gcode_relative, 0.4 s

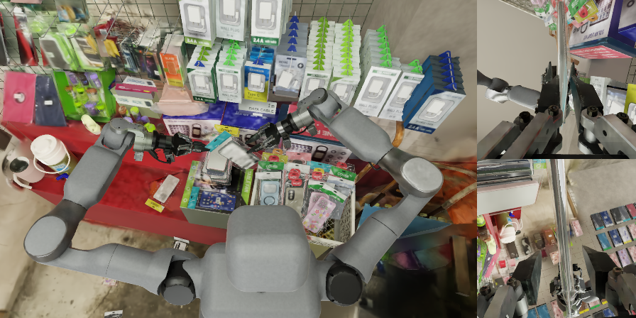R 454 31 607, -25 84 -49, -96 -16 22, 44. L 432 178 630, 7 -92 -38, 96 17 -22, 12. Camera -93 41 1512, 48 2 -88, 2 -100 -2

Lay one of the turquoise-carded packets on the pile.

T1 G91 G1 X-1.5 Y4.6 Z-2.9 A0.0 B0.0 C0.0 S43.6
T2 G91 G1 X0.1 Y-0.4 Z0.8 A0.0 B0.0 C0.0 S0.5
